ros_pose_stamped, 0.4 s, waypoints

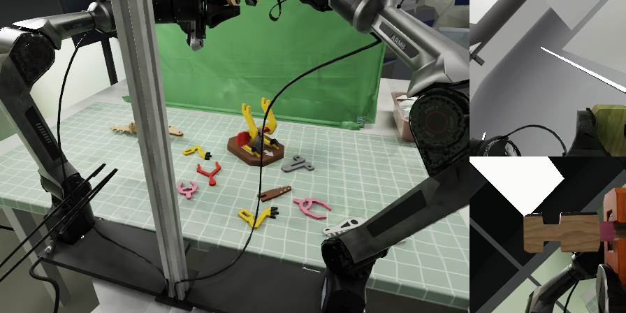R 170 18 531, 24 97 7, 73 -13 -67, 8. L 301 6 458, 24 -97 4, 68 20 71, 24. Camera -390 -207 531, 81 25 -54, 29 -96 0
right_pose: {position: {x: 0.1697, y: 0.0181, z: 0.5312}, orientation: {x: -0.653, y: -0.200, z: -0.373, w: 0.628}}
right_gripper: {position: 0.0077}
left_pose: {position: {x: 0.3006, y: 0.0063, z: 0.4584}, orientation: {x: 0.604, y: 0.338, z: -0.193, w: 0.696}}
left_gripper: {position: 0.0239}

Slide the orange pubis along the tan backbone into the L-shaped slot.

right_pose: {position: {x: 0.1785, y: 0.0167, z: 0.5212}, orientation: {x: -0.655, y: -0.206, z: -0.370, w: 0.626}}
right_gripper: {position: 0.0000}
left_pose: {position: {x: 0.3008, y: 0.0053, z: 0.4587}, orientation: {x: 0.607, y: 0.334, z: -0.197, w: 0.694}}
left_gripper: {position: 0.0000}
